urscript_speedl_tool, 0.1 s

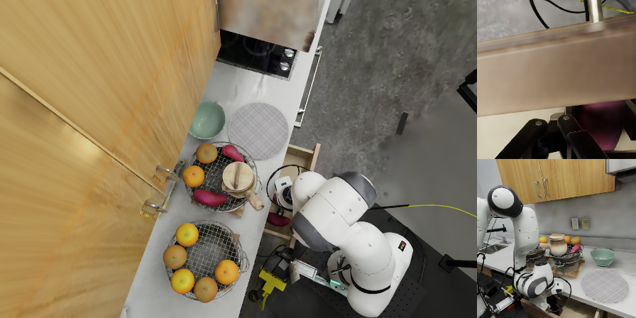R 201 1460 209, 6 100 6, -45 8 -89, 44. Camera 1510, 0 96 27, 100 0 0

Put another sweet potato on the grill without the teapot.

speedl(in_tool([0.000, 0.000, 0.000, 0.03, -0.01, -0.01]), a=5)
rq_move(244)
